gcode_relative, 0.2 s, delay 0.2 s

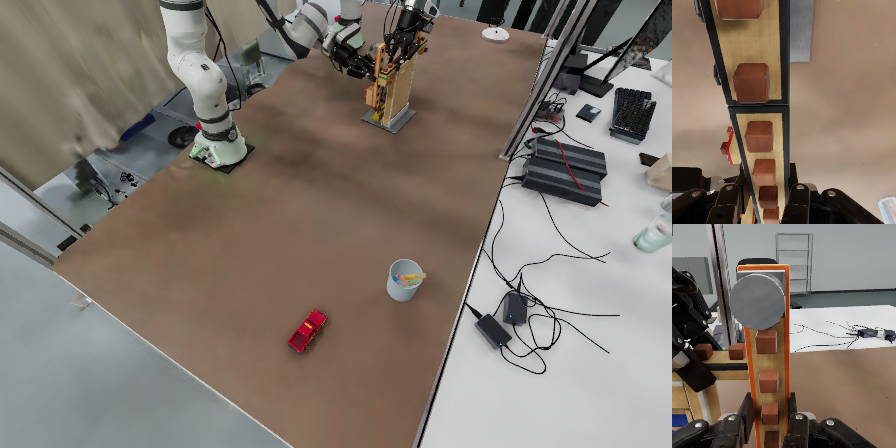R 440 -120 250, 96 -12 -26, -13 -99 1, 31. L 484 -62 271, -6 -50 -87, 99 -12 0, 32. Camera 850 -1135 850, -29 50 -82, 87 49 -1

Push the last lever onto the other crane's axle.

T1 G91 G1 X0.2 Y0.5 Z0.4 A0.0 B0.0 C0.2 S43.6
T2 G91 G1 X0.1 Y0.3 Z0.3 A-0.2 B0.1 C-0.2 S49.3
